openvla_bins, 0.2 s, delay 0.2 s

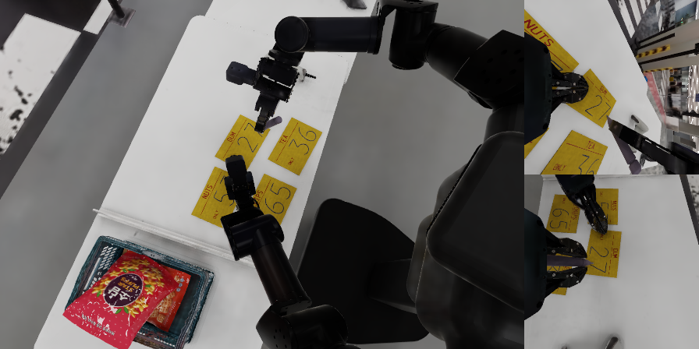R 0 -154 1052, -15 40 90, 36 -83 43, 21. L -88 -44 1076, -19 -57 80, 97 -23 7, 0. Camera 1044, 0 -27 -96

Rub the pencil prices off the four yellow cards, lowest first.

128 128 128 128 128 128 0 128 128 128 128 128 128 0
